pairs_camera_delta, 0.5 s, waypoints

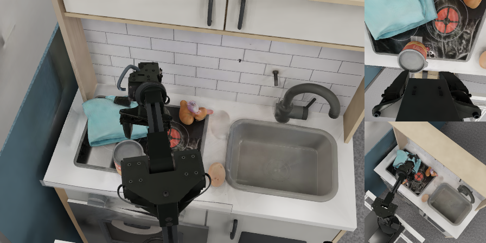R -75 23 894, -10 68 73, 99 14 1, 49. Camera 951, 0 -55 -84

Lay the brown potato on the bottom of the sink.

position x=+141 y=+49 z=+28 rotation rx=+9.3 ry=+2.5 rz=-5.1
